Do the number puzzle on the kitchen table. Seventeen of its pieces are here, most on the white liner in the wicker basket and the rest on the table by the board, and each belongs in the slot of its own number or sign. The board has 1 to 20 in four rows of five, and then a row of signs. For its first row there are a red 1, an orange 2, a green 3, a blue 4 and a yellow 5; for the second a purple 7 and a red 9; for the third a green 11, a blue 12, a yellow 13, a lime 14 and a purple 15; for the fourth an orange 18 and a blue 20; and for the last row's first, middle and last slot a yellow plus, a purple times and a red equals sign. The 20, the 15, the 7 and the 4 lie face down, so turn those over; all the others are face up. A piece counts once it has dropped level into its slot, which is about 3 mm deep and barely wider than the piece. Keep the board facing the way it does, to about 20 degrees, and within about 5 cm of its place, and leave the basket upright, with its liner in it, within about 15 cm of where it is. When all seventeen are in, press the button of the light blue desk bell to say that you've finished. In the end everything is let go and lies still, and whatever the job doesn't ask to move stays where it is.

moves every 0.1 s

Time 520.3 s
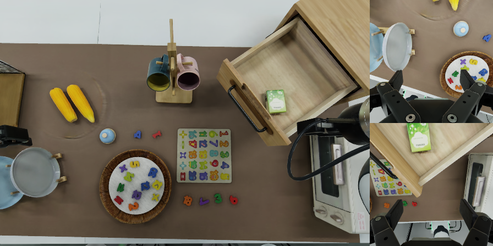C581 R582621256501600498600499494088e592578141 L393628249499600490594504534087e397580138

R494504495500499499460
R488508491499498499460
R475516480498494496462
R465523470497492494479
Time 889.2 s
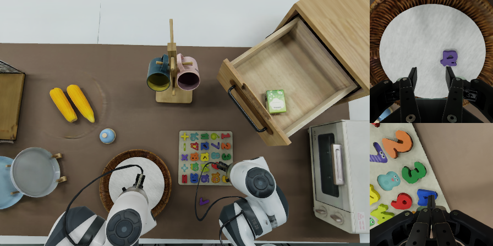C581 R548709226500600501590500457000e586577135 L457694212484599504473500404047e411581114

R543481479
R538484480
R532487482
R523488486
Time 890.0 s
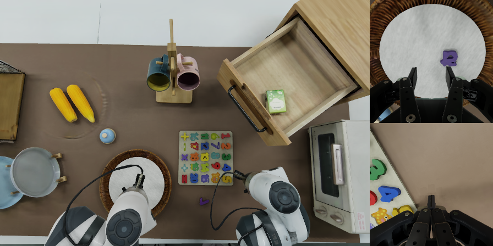C581 R561707219502600501590499457000e590576125 L457694212484599504473500404047e411581114

R503489500
R502489500
R502489501
R502490500
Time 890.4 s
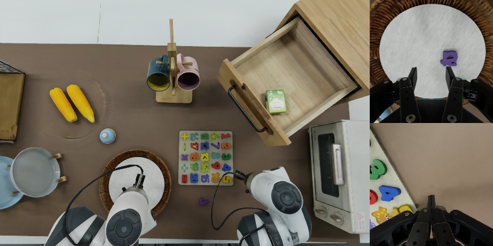C581 R561706219501600501591500458000e590576124 L457694212484599504473500404047e411581114

R501492500
R500495500
R499498500
hold
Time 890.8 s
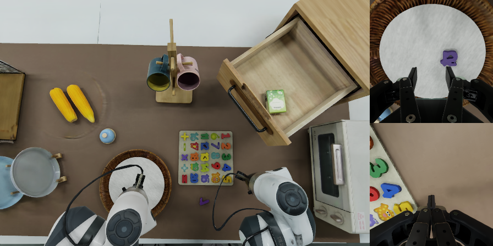C581 R562704219500600501591501458000e591576122 L457694212484599504473500404047e411581114

R499501501
R499501502
R499501502
R499501502
R499501502
R499501502
R499502501
R499502501
R499502501
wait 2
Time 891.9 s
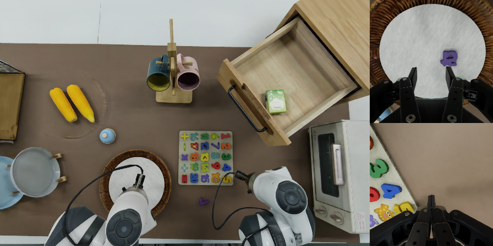C581 R561704219500600500591500458000e591576122 L457694212484599504473500404047e411581114

hold
hold
hold
hold
R500493500501500500538 L496495505500498500492
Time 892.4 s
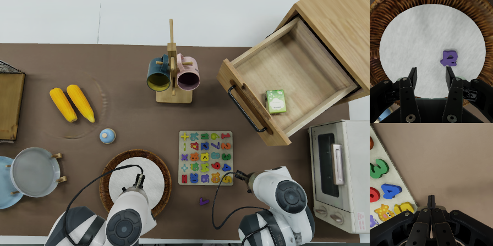C581 R561704219500600500591500458001e591576123 L457694212484599504473500404047e411581114

R500486500501500500538 L493490511500496500492
R491480504498500501537 L484479523501488499492
R483476507495500502523 L476470532501480499500
R474485512492500503510 L467459544502467498500
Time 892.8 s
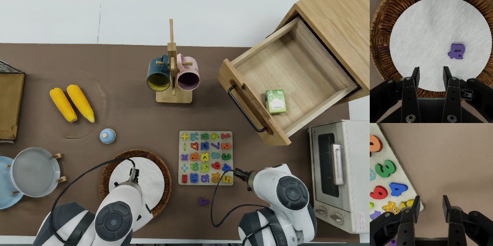C581 R560701221499600498591500457039e591576123 L454689217486599505481502402039e411581115

R467499515491499504500 L462453552502458497500
R466512516490498504500 L458449553502449497500
R468520516490498504500 L456449552501443496500
R473520514492498503500 L455450545501440497500
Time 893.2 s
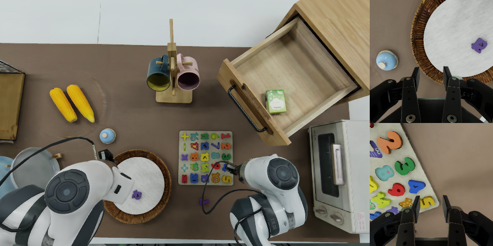C581 R551701225494599490591501458039e588577132 L441672234490599502537505407039e411580120

R478517513493498502500 L454450538500439497500
R483511509495499501500 L452450529499438498500
R486507507497499501500 L449449523499438499500
R490503503 L448449518498439499500
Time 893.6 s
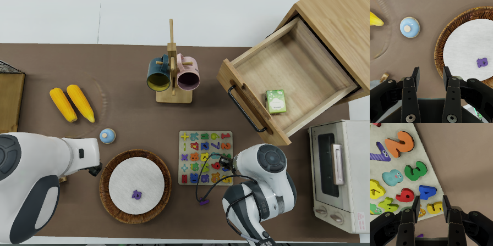C581 R546704228493599485591500459039e586578141 L426657243494600497585504448039e409580127

R494501501 L447449514498441499500
R496500499 L450451512498447500500
R497500498 L454454512497453500500
R497500498 L459459511497461500500
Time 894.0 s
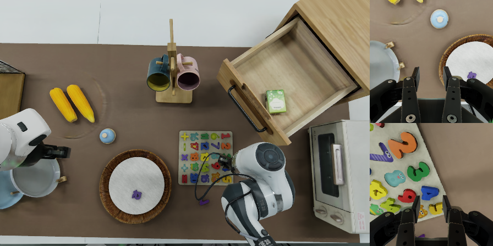C581 R546704229493599485591500459039e586578142 L411642246498600494600502499039e406580131

R497500498 L462463511497467500500
R498500498 L466469510497474501500
L469472509497479501500
L474477508498484501500
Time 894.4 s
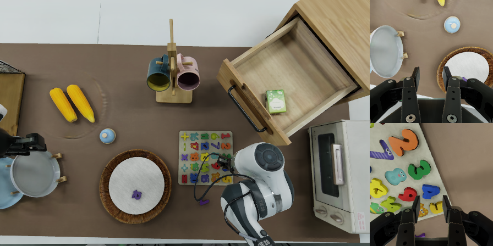C581 R545704228493599485591500459039e586578142 L401633249500600492597502525039e403580135

L478480507498488501500
L483485506498491502500
L486488504498494502500
L490492503498496502500
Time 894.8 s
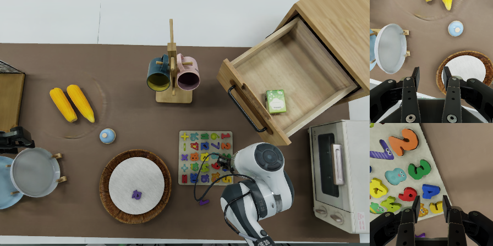C581 R545704228493599484591500459039e586578142 L397629250501600491595502532039e401580138

L492495502499497501500
L493497501
L494498501
L495498500
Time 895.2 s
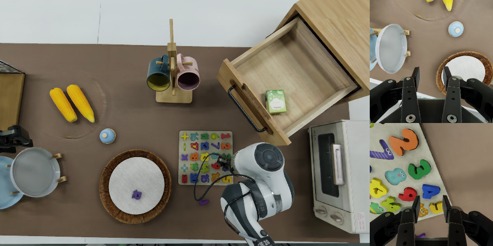C581 R545704228493599484591500459039e586578142 L397629250501600491594502533039e400580139

L495498500
L495498500
L496499500
hold
